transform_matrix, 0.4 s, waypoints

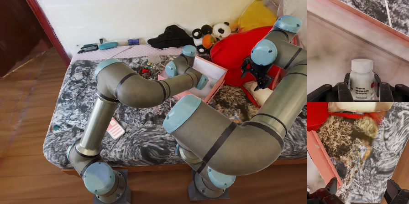R 368 -446 316, 0 1 -100, -93 -37 0, 88. L 585 -190 40, 0 0 -100, 25 97 0, 43. Camera -166 14 980, 57 0 -82, -4 -100 -3
right matrix: 0.370 -0.929 0.001 0.368 -0.929 -0.370 0.008 -0.446 -0.007 -0.004 -1.000 0.316; gripper: 0.088
left matrix: -0.967 0.254 -0.002 0.585 0.254 0.967 0.005 -0.190 0.003 0.004 -1.000 0.040; gripper: 0.043

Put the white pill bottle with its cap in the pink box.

right matrix: 0.371 -0.929 0.000 0.368 -0.928 -0.371 0.008 -0.446 -0.008 -0.003 -1.000 0.316
left matrix: -0.967 0.255 -0.002 0.585 0.255 0.967 0.005 -0.190 0.004 0.005 -1.000 0.033; gripper: 0.053
